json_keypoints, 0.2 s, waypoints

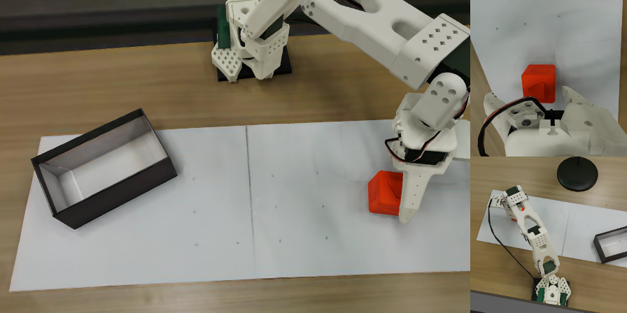R 219 142 63, 8 3 -100, -96 26 -7, 73. Camera 347 -49 435, -41 2 -91, 12 99 -3
{"arm": {"points": [209.8, 138.1, 182.1, 264.1, 129.4, 65.7, 174.4, 154.0, 59.3]}}

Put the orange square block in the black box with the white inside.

{"arm": {"points": [216.9, 148.2, 159.1, 266.1, 136.0, 40.9, 176.9, 161.0, 37.6]}}
